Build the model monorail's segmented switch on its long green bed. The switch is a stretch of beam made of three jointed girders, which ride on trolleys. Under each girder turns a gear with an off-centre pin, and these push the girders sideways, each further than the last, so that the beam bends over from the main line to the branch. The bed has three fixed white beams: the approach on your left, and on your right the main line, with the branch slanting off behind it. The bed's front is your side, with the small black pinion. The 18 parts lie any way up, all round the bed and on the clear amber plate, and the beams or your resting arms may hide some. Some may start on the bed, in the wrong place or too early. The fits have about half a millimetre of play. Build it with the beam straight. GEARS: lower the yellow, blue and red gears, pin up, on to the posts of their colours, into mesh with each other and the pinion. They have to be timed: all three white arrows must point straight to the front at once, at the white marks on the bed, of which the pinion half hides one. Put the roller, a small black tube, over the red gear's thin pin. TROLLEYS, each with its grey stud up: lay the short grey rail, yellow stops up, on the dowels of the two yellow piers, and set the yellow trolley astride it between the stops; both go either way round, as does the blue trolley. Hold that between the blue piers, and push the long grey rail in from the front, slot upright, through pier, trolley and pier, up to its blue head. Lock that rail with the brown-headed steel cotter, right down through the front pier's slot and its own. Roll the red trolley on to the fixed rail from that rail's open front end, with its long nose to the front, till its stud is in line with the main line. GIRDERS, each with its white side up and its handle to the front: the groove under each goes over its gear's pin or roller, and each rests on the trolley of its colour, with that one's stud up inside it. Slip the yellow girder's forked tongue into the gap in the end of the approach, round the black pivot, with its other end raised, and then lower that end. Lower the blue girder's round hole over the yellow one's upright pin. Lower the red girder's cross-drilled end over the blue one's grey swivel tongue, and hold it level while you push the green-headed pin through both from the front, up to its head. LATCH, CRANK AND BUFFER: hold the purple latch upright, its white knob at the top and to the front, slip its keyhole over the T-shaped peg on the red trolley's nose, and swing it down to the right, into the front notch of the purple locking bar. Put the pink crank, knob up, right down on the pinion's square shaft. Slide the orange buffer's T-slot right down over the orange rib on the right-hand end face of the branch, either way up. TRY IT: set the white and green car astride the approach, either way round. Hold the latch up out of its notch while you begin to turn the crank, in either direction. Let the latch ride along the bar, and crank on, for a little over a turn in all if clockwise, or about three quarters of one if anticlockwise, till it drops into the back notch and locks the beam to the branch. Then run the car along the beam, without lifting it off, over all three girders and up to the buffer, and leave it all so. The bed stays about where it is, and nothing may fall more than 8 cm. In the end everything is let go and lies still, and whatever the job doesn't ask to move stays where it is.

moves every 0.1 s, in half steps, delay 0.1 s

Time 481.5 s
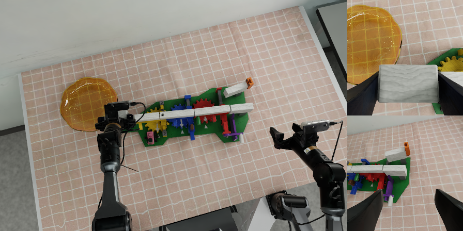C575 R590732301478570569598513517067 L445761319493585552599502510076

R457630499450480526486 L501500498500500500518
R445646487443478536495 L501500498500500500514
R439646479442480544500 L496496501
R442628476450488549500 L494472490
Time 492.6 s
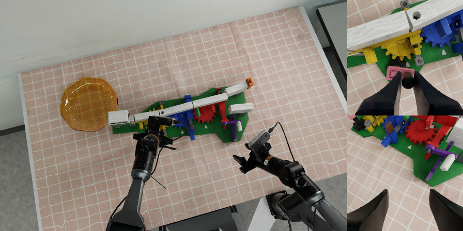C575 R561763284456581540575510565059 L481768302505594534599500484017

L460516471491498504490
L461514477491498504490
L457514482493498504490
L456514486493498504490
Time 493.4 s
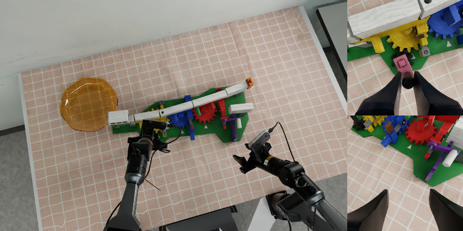C575 R561763284456580540576510565059 L476768299507595532599498484017

L469512498496498507490
L469514498496498507490
L471512498497498505490
L471514498497498505490
L471514500496498507490
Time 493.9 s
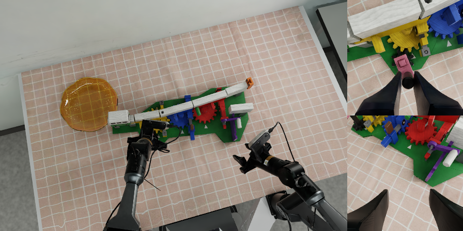C575 R561763284456580540576510565059 L476768299507595532599498483017

L471512498496498507490
L471512498497498505490
L471514498498498508490
L473512499498498508490
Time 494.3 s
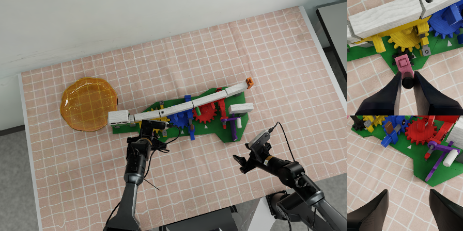C575 R561763284456580540576510565059 L475768299507595531599498484017

L477512500498498506490
L481512501
L481512501
L484512500
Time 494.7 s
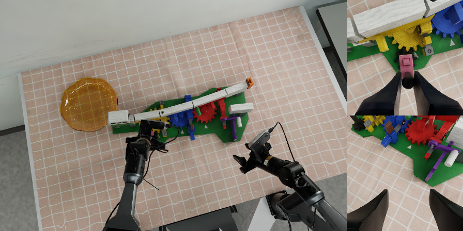C575 R561763284456580540576510565059 L474768299506595531599499484017

L485512500
L485512500
L487512501
L487512501
L485512502
L482512504
L480512505
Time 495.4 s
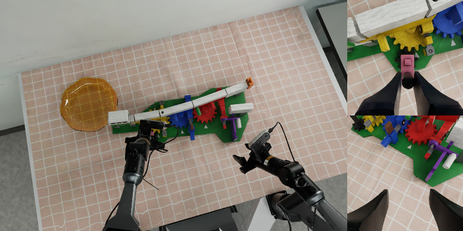C575 R561763284456580540576510565059 L473768299506595531599499484017

L480512505
L484512504
L489512503
L493512502
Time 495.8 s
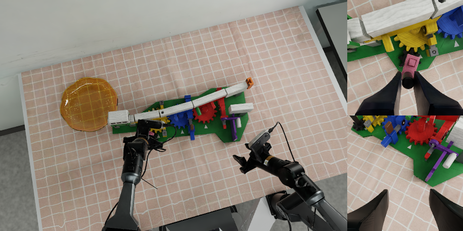C575 R561763284456580540576510565059 L472768299505595532599499485017

L493512502
L493512502
L493512502
L493512502
L493512502
R514482516501510502531 L496506501
R526464534505520505531 L498502499499500502490
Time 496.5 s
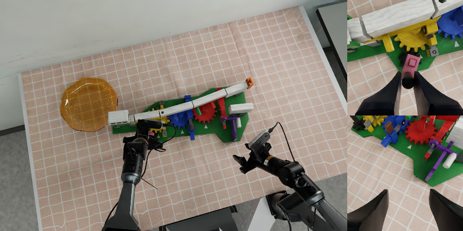C575 R562763284456580540576509565066 L472768299505595532599499485017

R547438550506532508517 L498502499499500502520
R563420558508538508500 L498504499499502502520
R577412554508542508500 L498502499499502502515
R584410548508544508500 L498496499
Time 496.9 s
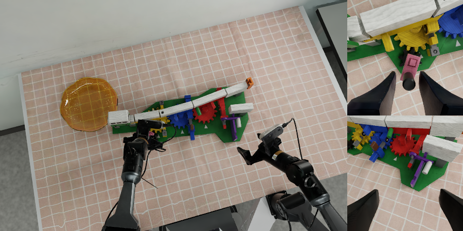C575 R570751294462575553587511548089 L472770299505595531599499485035

R584418535509540506500 L496466493
R580424526507538506500 L496440484502500501500
R569436514505532503500 L485418496504488493500
R558444507505528503500 L474404514508474486500
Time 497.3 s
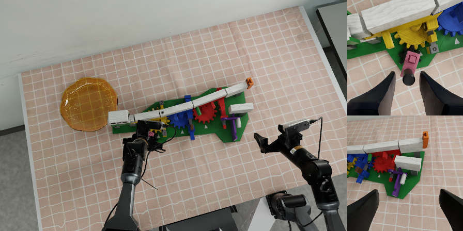C575 R582740300471571564595512530089 L471767298505595530599499486035

R547458502503522503500 L454408539514456473470
R537466500502516501500 L442416555516442463470
R523478498500510500500 L431418564518436457484
R511488497 L424422566516436457500
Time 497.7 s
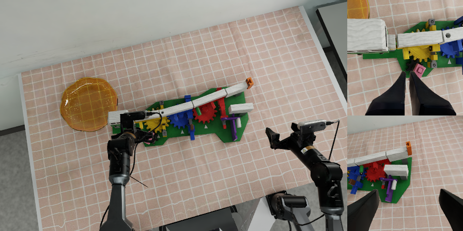C575 R589733301479569569598513518089 L463754305509591539599486510003

R505494497 L417422562516438455500
R503496497 L412420557519438453500
R503496497 L407430545517440453500
R502496499 L405440536516440450500
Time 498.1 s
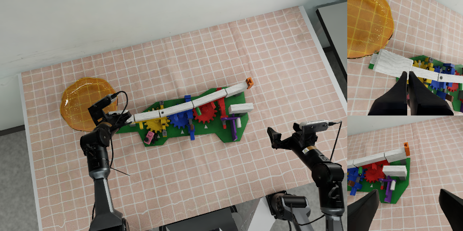C575 R590732301480569570598513516089 L447743316513584553582461541001

R502496499 L420502512499448450500
L438556492484454450500
L458582478476462452500
L469588471475466456500
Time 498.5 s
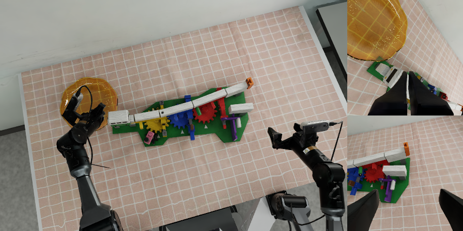C575 R590732301480569569598513516089 L432747318518581556549444566001

L490576485484480469500
L508566500492492483500
L514550510500498494500
L515538514
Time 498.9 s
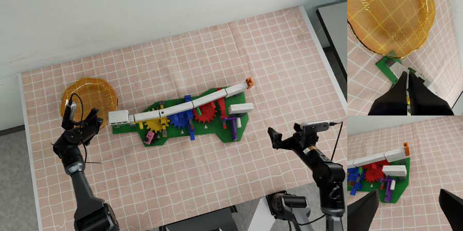C575 R590732301480569569598513516089 L429759316523583551534444576001

L513518512
L512502508
L511492505
L511490505
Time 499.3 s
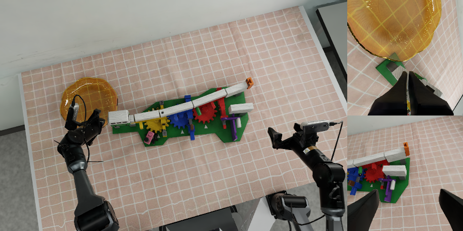C575 R590732301480569569598513516089 L430764317523583551534444576001

L511490505
L513490506
L512490503
L508492502
L502492501
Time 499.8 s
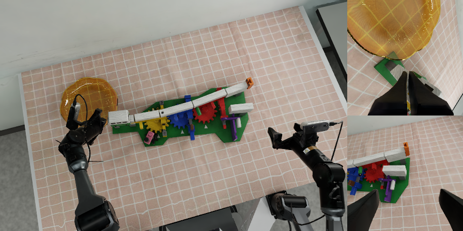C575 R590732301480569569598513516090 L431764317523582551534443575001

L500492500
L500494500
L500494500
L500494500
hold
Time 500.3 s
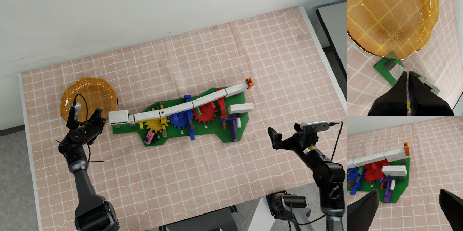C575 R590732301480569569598513516090 L431763317523582552535443575001

hold
hold
hold
L508500502498500499496
L518500503
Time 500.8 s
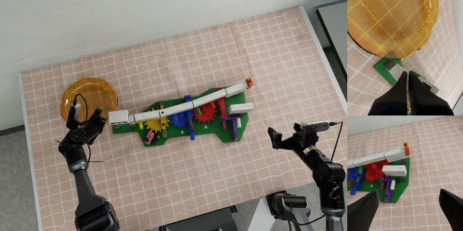C575 R590732301480569569598513516090 L431763317523582552535443575001

L522502504
L518502501
L516504500
L517506498
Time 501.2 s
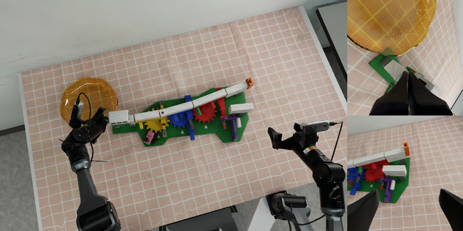C575 R590732301480569569598513516090 L435762318524582552535443574000

L523508500
L529510500
L537510500498498499500
L542510499498494499500
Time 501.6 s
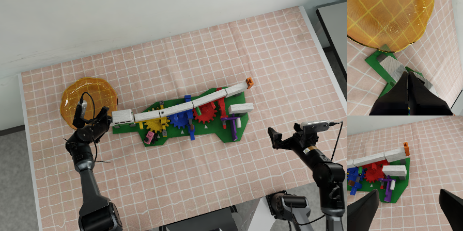C575 R590732301480569569598513516090 L438762319524582552535443574000

L552510500498490499500
L560510502498488499500
L569510504498492499500
L575510506500498500500
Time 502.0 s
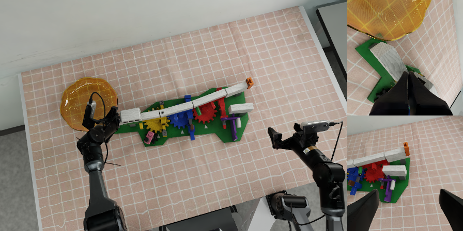C575 R590732301480569569598513516090 L449762319522582553531442576000

L578510509499508502500
L580508511499514502500
L579508513498516501500
L580506518499518502500
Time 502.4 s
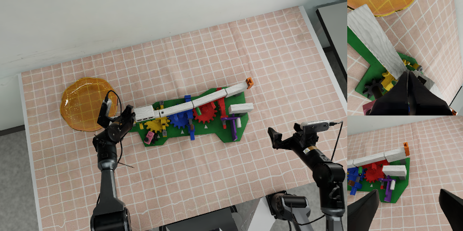C575 R590732301480569569598513516090 L461761321525582552535442574000

L581510516498508501500
L582514512496500501500
L582516512496488499500
L579514515498482499500
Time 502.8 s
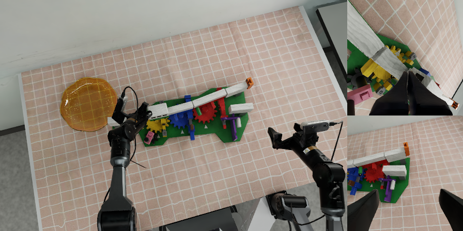C575 R590732301480569569598513516090 L475761323527582551539442572000

L577514521500486500500
L578512525500492500500
L577510529
L577510529
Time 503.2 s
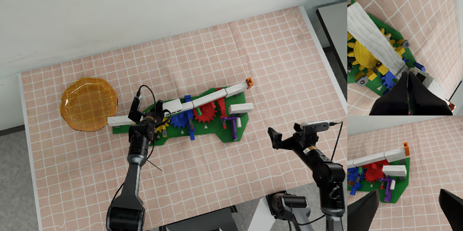C575 R590732301480569569598513516090 L489761325525582552534442574000

L576510527499494502500
L577512523498492501500
L578514519498490501500
L578514519498486501500
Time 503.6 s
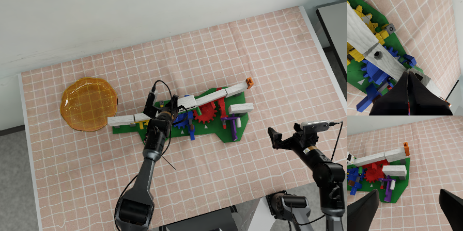C575 R590732301480569569598513516090 L504760331523581554531441575000

L577514521499492502500
L576514525500498500500
L574514526507506498500
L573512528511512497500
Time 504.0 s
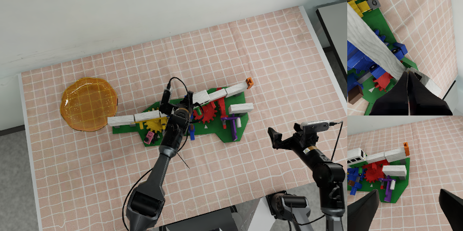C575 R590732301480569569598512516090 L515760334522580555529440575000

L577512531516518496500
L582508535521520493500
L584504533521520493500
L585500531519516493500
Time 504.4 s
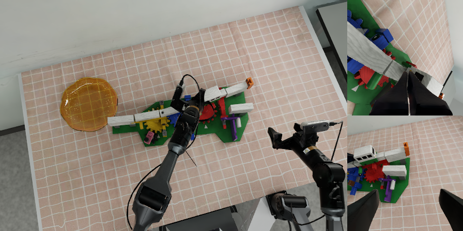C575 R590732301480569569598512516090 L529761339531574560534433566000

L585494531519510491500
L585490531520504489500
L579484530524502488500
L569482527526500486500
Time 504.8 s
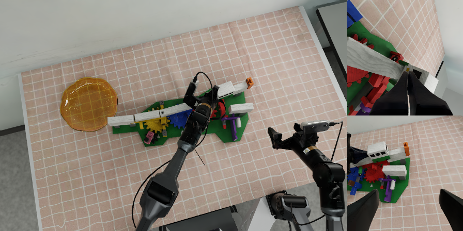C575 R590732301480569569598512516090 L542759344538566565532425557000

L552486522523500490500
L542488520521500491500
L537488518517500492500
L531490517517500492500
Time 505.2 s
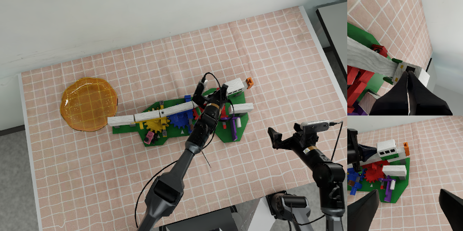C575 R590732301480569569598512516090 L550756346541556572528417549000

L527492514514500493500
L524494513512500495500
L524498511512500495500
L519500507509502498500
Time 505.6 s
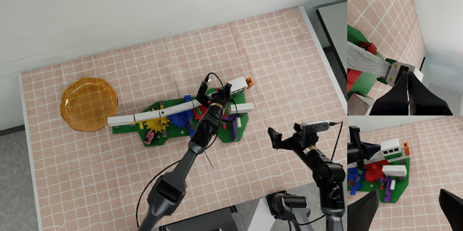C575 R590732301480569569598512516090 L553754348542551575524414544000

L517502507507502498500
L519502507507502498500
L517504507
L515506504
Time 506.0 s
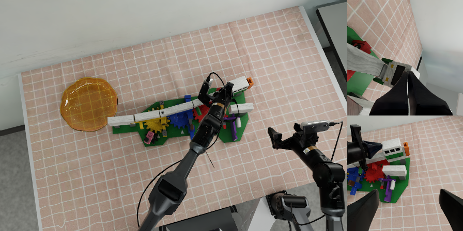C575 R590732301480569569598512516090 L555753349543548577523412542000

L512508503
L510510503
L508510502
L506510502
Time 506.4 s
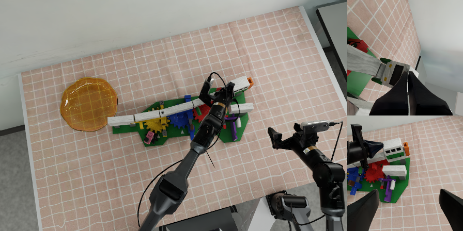C575 R590732301480569569598512516090 L555753349543547577523412541000

L506510502
L504510499
L502510499
L501510498
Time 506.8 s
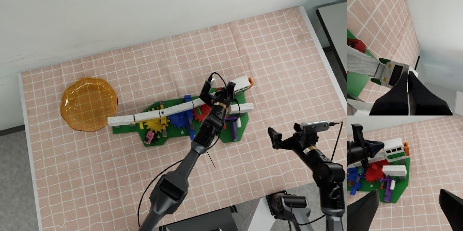C575 R590732301480569569598512516090 L556753350544546577523411540000

L501510498
L501510498
L501510498
L501508498
L501508498
L501508498
L501508498
L501508498
L501508498
L500506500
L501506498
L501506498
L500506500
L500506500
L501506498
L500506500
L500504500
L488500497502500499500
L478498496507498498500
L474496497507498496500
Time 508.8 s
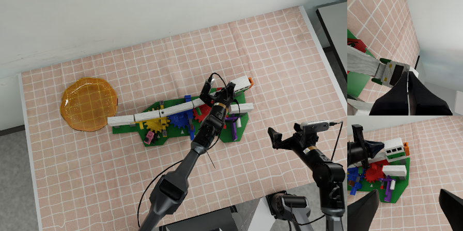C575 R590732301480569569598512516090 L555757348543547577525412540000

L479472502510498492500
L491436510515500490500
L500414515518500488500
L504420516517500490500
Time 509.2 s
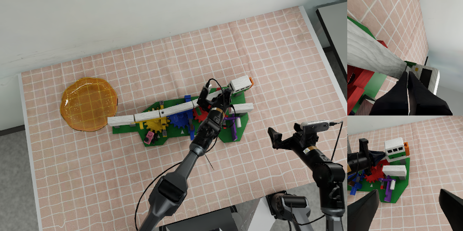C575 R590732301480569569598512516090 L554763347542550575526414543000

L508422517517500490500
L510430517515500490500
L506440516513498491500
L502444515510498492500
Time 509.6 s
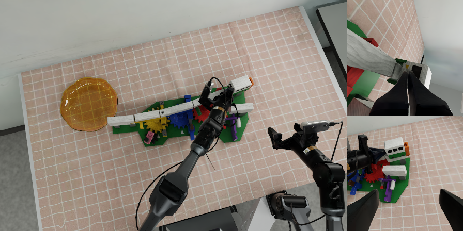C575 R590732301480569569598512516090 L556760348544547577524412540000

L496444514510498492500
L497442510512500493500
L499442510512500493500
L499444510512500493500
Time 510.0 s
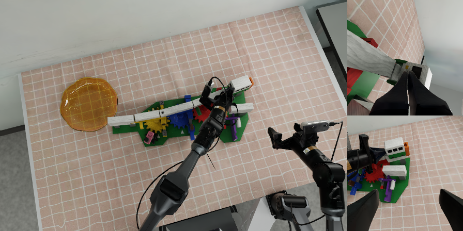C575 R590732301480569569598512516090 L556760348543548577524412541000

L497446510510500492500
L498454508510500494500
L498458506508500494500
L498468506507500496500
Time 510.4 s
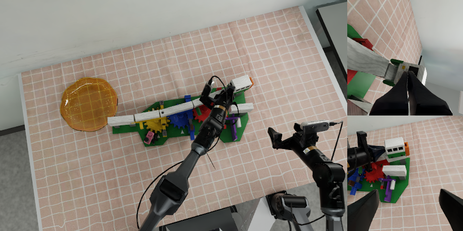C575 R590732301480569569598512516090 L557756349544545578523411538000

L497486503
L495502503
L496512501
L496514501
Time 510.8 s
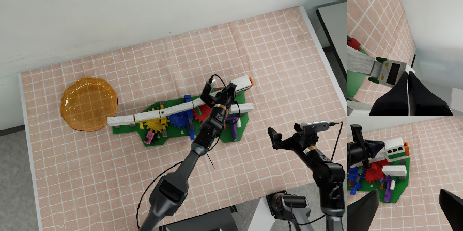C575 R590732301480569569598512516090 L557752349545541579521409535000

L496514499
L496512499
L498512499
L498512499
L498510499
L498508499
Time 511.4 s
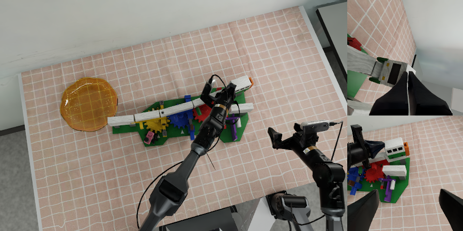C575 R590732301480569569598512516090 L557752349545541579521409535000

L498508499
L500506500
hold
hold
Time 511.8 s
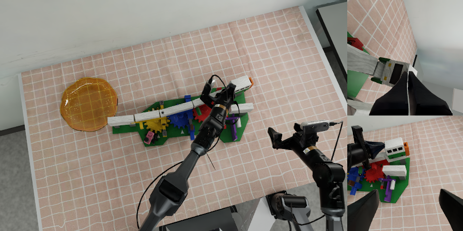C575 R590732301480569569598512516090 L557753349545542579522409536000

hold
hold
hold
hold
hold
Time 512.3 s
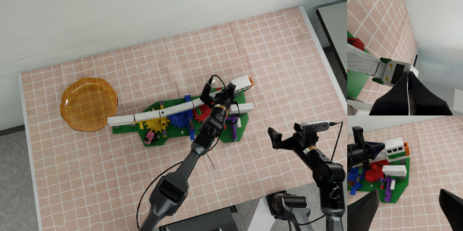C575 R590732301480569569598512516090 L557753349545542579522409536000

hold
hold
L500496500
L499496498
L499498498500500500514
L499498498500500500506
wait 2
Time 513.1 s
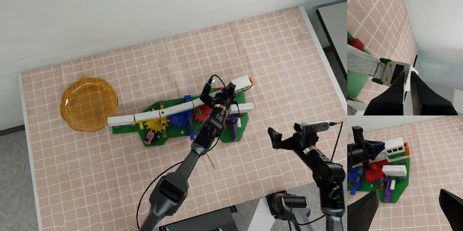C575 R590732301480569569598512516090 L557753349545542579522409536005

hold
L501496498
L501494498
L500494500
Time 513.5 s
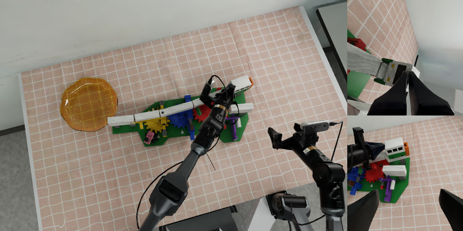C575 R590732301480569569598512516090 L556754349544543579522410537002

L500494500
L489482487
L476472473
L441454472503498505500
